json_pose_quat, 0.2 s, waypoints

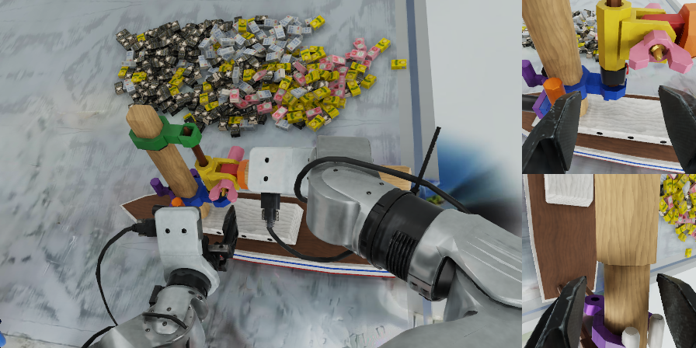R 351 -116 176, 49 19 -85, 87 -5 49, 49. L 320 43 139, 97 4 -26, 4 -100 -1, 53. Camera 0 -198 717, 53 25 -81, 14 -97 -21
{"right": {"position": [0.351, -0.116, 0.176], "rotation": [0.111, 0.682, 0.679, 0.249], "gripper": 0.049}, "left": {"position": [0.320, 0.043, 0.139], "rotation": [0.014, -0.793, -0.012, -0.609], "gripper": 0.053}}

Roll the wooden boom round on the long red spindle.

{"right": {"position": [0.351, -0.114, 0.177], "rotation": [0.193, 0.645, 0.670, 0.313]}, "left": {"rotation": [0.015, -0.793, -0.013, -0.608]}}
